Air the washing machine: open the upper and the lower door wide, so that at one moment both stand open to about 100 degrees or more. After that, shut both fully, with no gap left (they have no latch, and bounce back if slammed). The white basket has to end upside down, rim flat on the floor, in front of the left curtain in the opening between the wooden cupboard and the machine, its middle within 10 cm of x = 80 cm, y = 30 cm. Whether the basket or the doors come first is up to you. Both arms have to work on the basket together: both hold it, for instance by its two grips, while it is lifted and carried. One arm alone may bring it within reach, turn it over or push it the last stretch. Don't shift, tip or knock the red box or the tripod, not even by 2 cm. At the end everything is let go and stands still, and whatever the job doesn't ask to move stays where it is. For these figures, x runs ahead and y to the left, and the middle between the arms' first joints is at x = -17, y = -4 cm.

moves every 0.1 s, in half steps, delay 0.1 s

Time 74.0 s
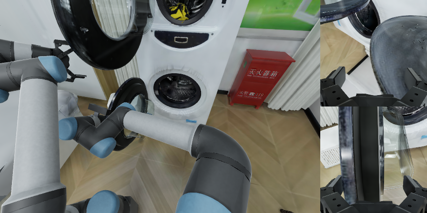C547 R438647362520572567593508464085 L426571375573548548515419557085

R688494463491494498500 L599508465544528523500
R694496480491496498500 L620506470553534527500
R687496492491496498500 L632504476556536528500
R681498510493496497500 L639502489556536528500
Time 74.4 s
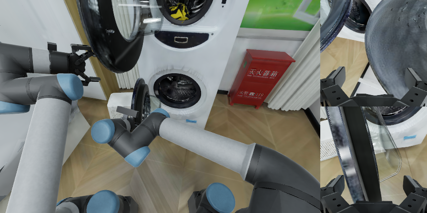C547 R471647356519575564594504467085 L445572370575545548536411527085

R681496520493494497500 L639500497553534527500
R678498535493494497500 L647498514556534528500
R677496546492496500500 L653496524558538530500
R672498561498498498500 L659496533546520520500
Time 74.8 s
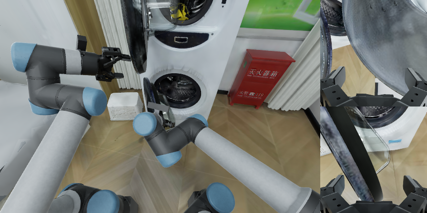C547 R503646361518577561595501470085 L471571370578541546553416485085

R668498572503498497500 L658500536530504507500
R659500585513500493500 L653502541516488496500
R653500592517500494500 L649504548513488495500
R635500598519502494500 L639506558513486495500
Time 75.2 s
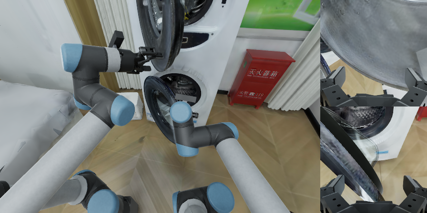C547 R533646374519575563596500471085 L499570376578535552557424467085

R624500601519500494500 L632506564513488495500
R606502603517502494500 L616504568511488495500
R597504603515502494500 L606502568511488495500
R583504602514502497500 L594500571510488500500
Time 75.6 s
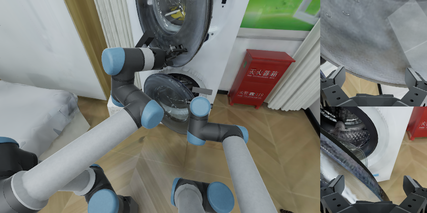C547 R554646393522566572596500471085 L522570387574528561557425466085

R574502600514500497500 L589500576509486504500
R561500595514500497500 L577496577507484515500
R556498590511500495500 L568496575505480521500
R546498584511502495500 L557494571504480526500
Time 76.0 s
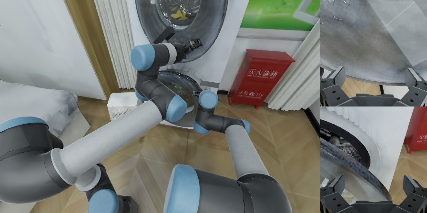C547 R567646411523559577596500471085 L537570401567528569563430467085

R542498583511502495500 L553498570504482526500
R533500570510502498500 L544498566503484524500
R527498564508500498500 L539498563503486522500
R521498548506500499500 L534498560502486518500
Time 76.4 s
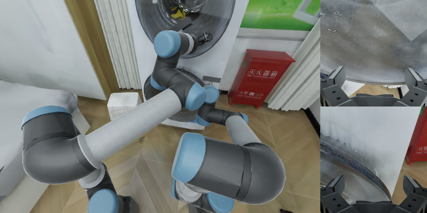C547 R574646425525554580595500470085 L545569413554535577577441474085

R516498543506500499500 L534498558504488518500
R513498530 L529500555504488516500
R510498524 L526500551502488516500
R508498519504500499500 L521500546501490514500
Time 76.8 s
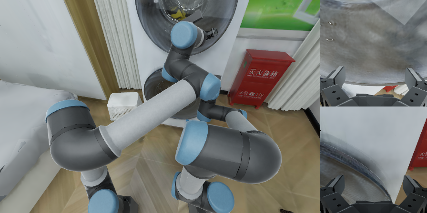C547 R576646433526552582595500470085 L550568423543539581584450479085

R506500517 L520500543501490514500
R506500515 L516502535503492512500
R505498513 L513502532500492510500
R504498507 L510502524500496508500
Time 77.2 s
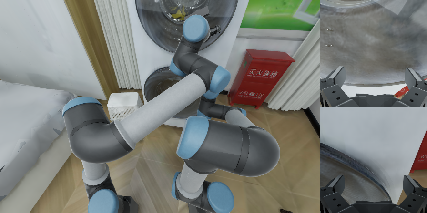C547 R577646436526550583595500470085 L553567430535541584589457484085

R503498503 L509502522499496506500
L506504519
L504504518501496504500
L504504518
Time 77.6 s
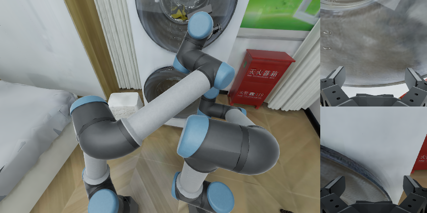C547 R577646436526550583595500470085 L555566433532542585591460485085

L504504518
L505506513
L502506508
L501506504
